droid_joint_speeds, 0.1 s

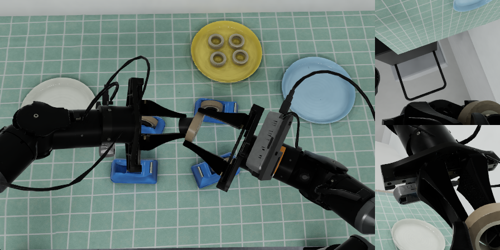R joints 32 65 -25 -46 -45 13, 208 -41 283, 44 90 3, 84 -43 33, 51. L joints -27 73 -49 -84 48 -52, 218 -3 276, 11 -92 -38, 93 -4 37, 25. Camera -1 0 858, 35 -3 -93, -3 -100 3

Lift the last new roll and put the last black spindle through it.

[0.17, 0.03, 0.04, 0.25, 0.05, -0.22, 0.56, -0.01, -0.02, 0.02, -0.04, -0.02, 0.59, 0.79]
